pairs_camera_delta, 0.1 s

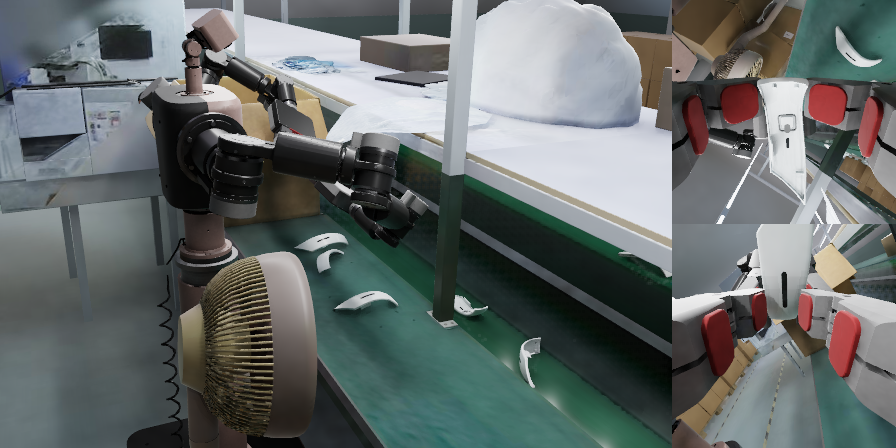R -59 -150 1917, -42 -43 80, 69 42 59, 40. L -97 -139 1959, 16 74 -65, 76 33 56, 8. Camera 867, 0 -94 -34

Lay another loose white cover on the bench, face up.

R: position x=-9 y=-9 z=+15 rotation rx=+0.1 ry=-0.1 rz=+0.0 grip=+33 | L: position x=+0 y=+0 z=+0 grip=-8
